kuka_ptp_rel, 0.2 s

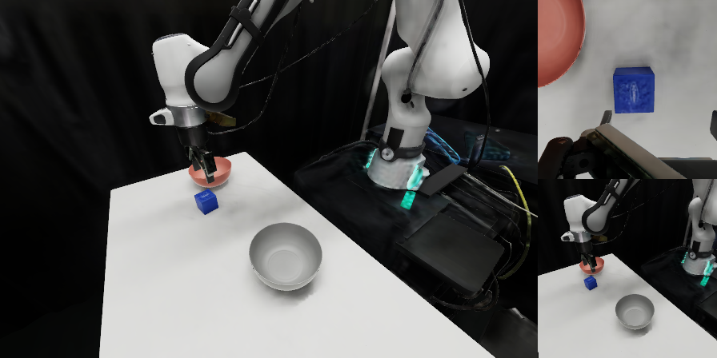R joints -17 25 -8 -111 4 138 -36, 567 -259 141, -2 -1 -100, -16 99 -1, 84. Camera 664 286 472, -43 -71 -56, -85 53 -3

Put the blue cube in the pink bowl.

PTP_REL {A1 -0.58, A2 1.72, A3 0.09, A4 0.78, A5 0.36, A6 0.93, A7 -0.79}
